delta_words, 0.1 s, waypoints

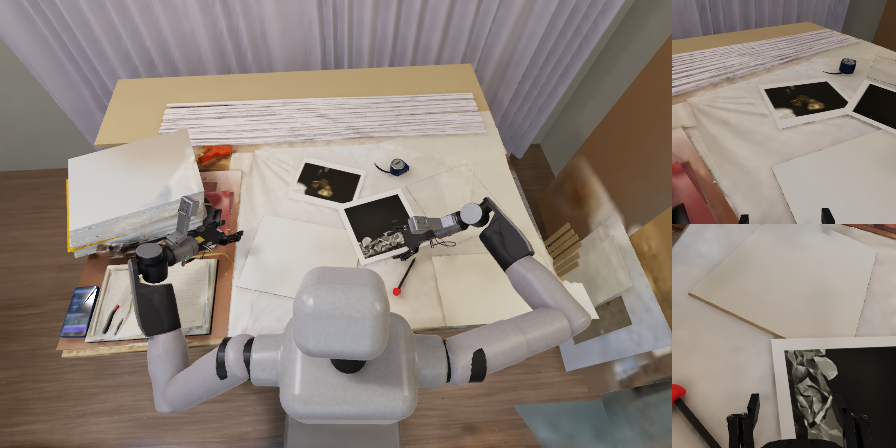R 176 1012 532, -78 63 -3, -18 -18 97, 69. L -329 966 567, 53 52 67, 82 -8 -57, 70. Camera 1083, 0 86 52, 100 1 0

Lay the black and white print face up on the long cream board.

R right 0 tipaway 0 open 1 L right 95 down 3 away 47 tipaway 1 cw 14 tipright 4
